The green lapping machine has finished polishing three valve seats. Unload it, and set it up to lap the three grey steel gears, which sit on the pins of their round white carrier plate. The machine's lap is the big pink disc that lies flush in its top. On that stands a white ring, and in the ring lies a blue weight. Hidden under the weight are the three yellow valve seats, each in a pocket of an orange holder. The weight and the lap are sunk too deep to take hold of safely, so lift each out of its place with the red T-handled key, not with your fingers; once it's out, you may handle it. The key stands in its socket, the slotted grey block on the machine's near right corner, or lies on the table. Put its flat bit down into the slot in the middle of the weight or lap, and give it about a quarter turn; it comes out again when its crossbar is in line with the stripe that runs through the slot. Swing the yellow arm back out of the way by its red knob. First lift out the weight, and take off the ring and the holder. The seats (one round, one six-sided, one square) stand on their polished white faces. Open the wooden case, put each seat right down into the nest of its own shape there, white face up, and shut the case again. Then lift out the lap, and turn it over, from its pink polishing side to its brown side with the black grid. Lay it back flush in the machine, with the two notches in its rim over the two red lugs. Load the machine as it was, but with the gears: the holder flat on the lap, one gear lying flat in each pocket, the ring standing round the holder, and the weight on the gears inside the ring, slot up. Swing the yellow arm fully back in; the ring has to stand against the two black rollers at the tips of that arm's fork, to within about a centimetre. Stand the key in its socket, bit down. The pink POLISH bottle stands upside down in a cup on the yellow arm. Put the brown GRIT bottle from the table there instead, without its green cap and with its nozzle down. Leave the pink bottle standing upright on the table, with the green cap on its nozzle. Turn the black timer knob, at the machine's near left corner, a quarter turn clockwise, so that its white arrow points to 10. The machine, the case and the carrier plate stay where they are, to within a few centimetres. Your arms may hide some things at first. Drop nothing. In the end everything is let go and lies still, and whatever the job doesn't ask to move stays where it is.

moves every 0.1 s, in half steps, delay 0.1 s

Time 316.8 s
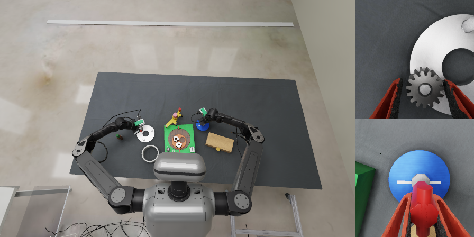C569 R549791354494598517592499538022 L428802346530594516545501411045

L498504499500500500460
L499504498500500500460
L497504497498500501460
L497498497
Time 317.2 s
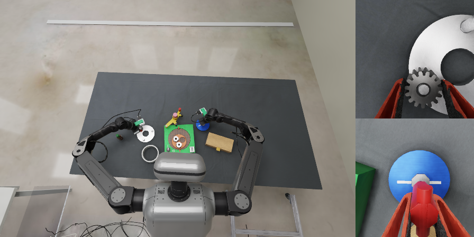C569 R549791354494598517592499538022 L428802346530594516545500411042

L497492497
L498488499
L496484499
L498478499
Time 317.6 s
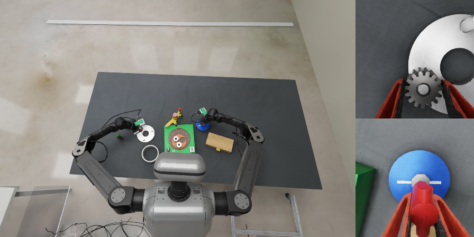C569 R549791354494598517592499538022 L428802346530594515544500410042

L500472500
L501466502
L499464502
L499460502
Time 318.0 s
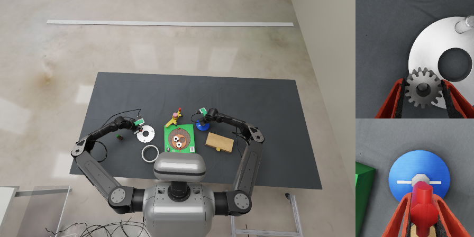C569 R549791354494598517592499538022 L428798345530594514544500410042

L499458502
L497456505
L497468505
L497482503
